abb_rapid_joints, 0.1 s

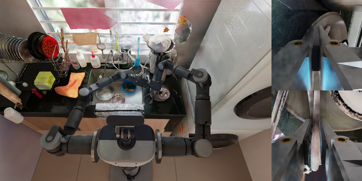R joints 17 84 -35 -57 135 80 61, 483 -198 51, -21 8 -97, -39 -92 0, 9. L joints 6 98 10 -40 49 -41 141, 600 -187 48, 14 -75 -64, 13 -63 77, 0. Camera -183 -45 1167, 55 0 -84, 2 -100 1
T_ROB_R: MoveAbsJ [17.3,83.9,-34.8,-57.1,135.0,80.3,61.1], vmax, fine, tool0;
T_ROB_R: g_MoveTo 9.5;
T_ROB_L: MoveAbsJ [6.1,98.2,9.9,-39.6,48.8,-40.5,141.3], vmax, fine, tool0;
T_ROB_L: g_MoveTo 0.0;

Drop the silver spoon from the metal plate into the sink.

T_ROB_R: MoveAbsJ [18.2,83.3,-34.6,-59.6,135.3,79.2,62.1], vmax, fine, tool0;
T_ROB_R: g_MoveTo 0.0;
